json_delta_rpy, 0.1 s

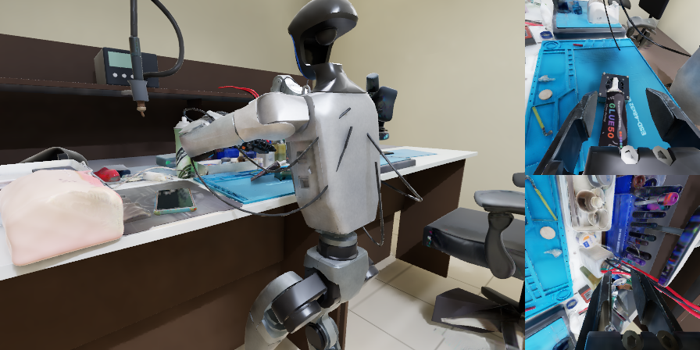R 396 -126 170, 67 -3 -74, 74 9 66, 20. L 241 -30 94, -35 -84 -41, -94 32 14, 56. Camera -399 493 191, 77 -60 -21, -61 -79 0

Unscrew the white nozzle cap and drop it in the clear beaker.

{"done": true}
